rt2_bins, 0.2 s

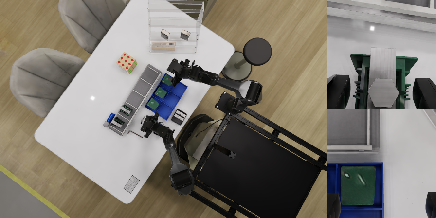R 419 -222 173, 48 0 -87, 5 -100 2, 69. L 404 109 45, 64 9 -76, 15 -99 0, 50. Camera 326 31 1187, 3 -4 -100, -83 -56 0

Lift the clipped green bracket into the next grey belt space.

0 128 128 128 128 128 128 57 128 129 136 128 127 129 157
